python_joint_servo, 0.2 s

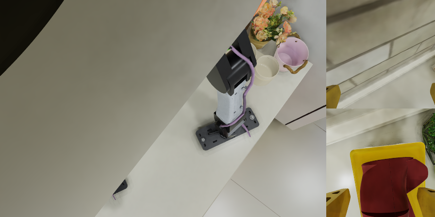R joints 17 106 91 -62 2 7, 383 -118 152, 23 4 -97, 17 -99 0, 72. L joints -23 53 66 -49 -18 -13, 272 168 317, 83 -2 -56, -2 -100 1, 94. Camera -68 29 1027, 21 -10 -97, -42 -91 0
right.servo_j([0.302, 1.846, 1.595, -1.086, 0.031, 0.121])
right.gripper.move(0.072)
left.servo_j([-0.396, 0.930, 1.144, -0.848, -0.306, -0.233])
left.gripper.move(0.094)

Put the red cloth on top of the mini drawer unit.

right.servo_j([0.304, 1.824, 1.748, -1.254, 0.032, 0.123])
